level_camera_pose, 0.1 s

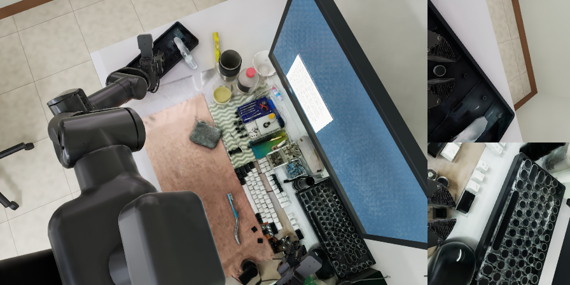R 306 1183 -124, 39 79 47, 77 0 -64, 16. L -240 1183 630, -4 70 71, 100 -1 6, 25. Camera 1199, 0 98 21, 100 0 0
R577796219539579547577500436016 L440796407496570571600499506025

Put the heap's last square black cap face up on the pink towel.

R576795219539579547577500436000 L440794407496570571600500506026
